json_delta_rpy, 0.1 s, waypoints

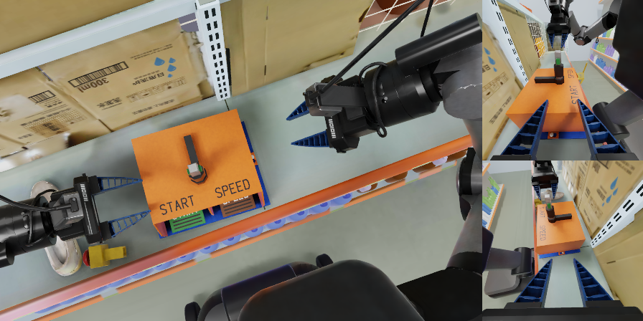R 342 -140 192, 12 70 -71, 99 -17 0, 42. L 328 166 138, -3 -98 -20, -100 3 0, 55. Camera 205 11 846, 18 -6 -98, -33 -94 0

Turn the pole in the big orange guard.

{"right": {"position": {"x": 0.0, "y": 0.0, "z": -0.1}, "rotation": {"roll": 0.2, "pitch": 0.8, "yaw": -0.3}}, "left": {"position": {"x": -1.4, "y": 7.1, "z": -1.6}, "rotation": {"roll": 1.1, "pitch": 0.0, "yaw": -0.1}, "grip": 0.55}}
